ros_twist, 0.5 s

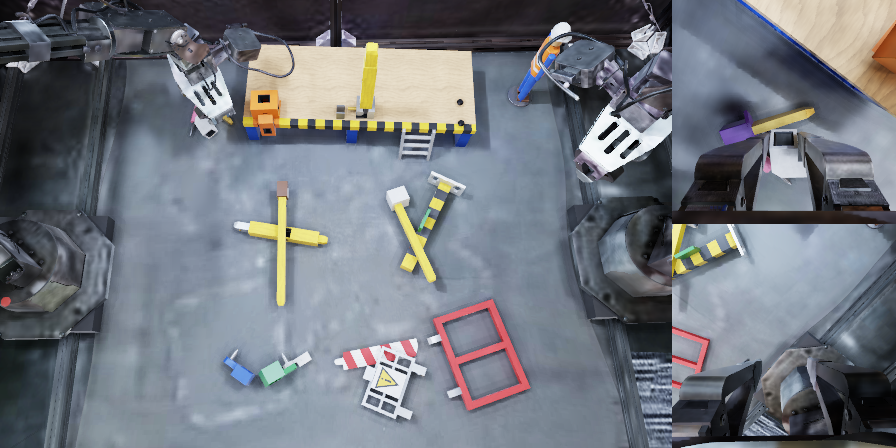R 87 -325 212, 0 0 -100, 63 -78 0, 39. L 286 222 28, 5 -7 -100, -85 -53 -1, 21. Camera -177 20 787, 31 -1 -95, -3 -100 0

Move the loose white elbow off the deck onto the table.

right_twist: {linear: {x: 0.000, y: 0.000, z: 0.000}, angular: {x: 0.00, y: 0.00, z: 0.00}}
right_gripper: {position: 0.039}
left_twist: {linear: {x: -0.019, y: -0.013, z: 0.083}, angular: {x: 0.00, y: 0.02, z: 0.00}}
left_gripper: {position: 0.000}
